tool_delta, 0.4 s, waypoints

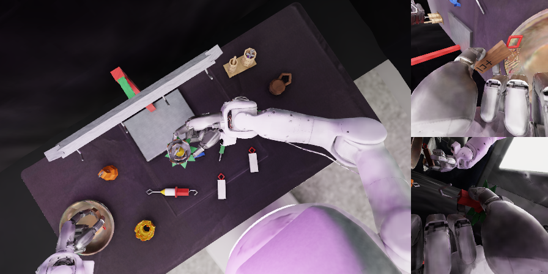R -65 843 19, -53 1 -85, 83 -21 -52, 15, tips -47 -82 193, -45 -105 193, -27 -77 97, -7 -80 91, 11 -88 81. L -333 939 -178, 61 69 38, -78 59 20, 23, tips -47 79 192, -47 112 193, -27 77 97, -6 80 92, 12 87 83. Camera 1045, 0 100 8, 100 0 0

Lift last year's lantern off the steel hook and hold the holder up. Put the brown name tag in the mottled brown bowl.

R500500500500500500485t500500500 L535526476477532505480i500500500
